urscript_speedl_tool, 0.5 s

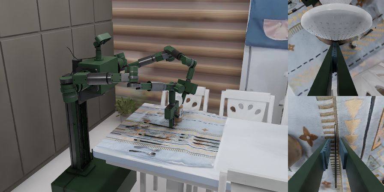R 186 825 1698, 2 100 6, -43 6 -90, 18. L 271 722 1857, -27 94 -22, -61 1 79, 0. Camera 851, 0 34 94, 100 0 0

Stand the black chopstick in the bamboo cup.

speedl(in_tool([-0.001, 0.001, 0.011, 0.00, 0.00, 0.00]), a=5) # right
rq_move(201) # right
speedl(in_tool([0.000, 0.000, 0.000, 0.00, 0.00, 0.00]), a=5) # left
rq_move(255) # left
